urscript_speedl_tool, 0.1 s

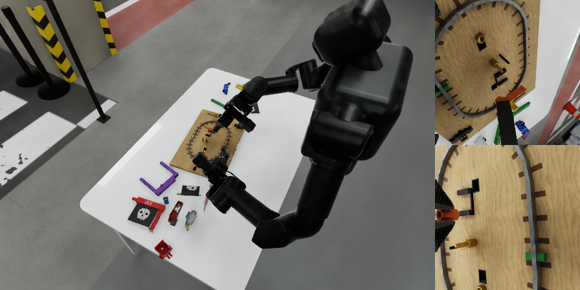R -10 996 910, -45 87 20, -44 -2 -90, 12. L -11 996 752, -8 43 90, 72 -60 35, 100. Camera 1082, 0 78 63, 100 0 0

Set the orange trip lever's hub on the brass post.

speedl(in_tool([-0.023, 0.044, 0.019, -0.04, 0.04, -0.06]), a=5) # right
rq_move(255) # right
speedl(in_tool([0.005, -0.005, -0.002, 0.00, 0.00, 0.00]), a=5) # left
rq_move(0) # left
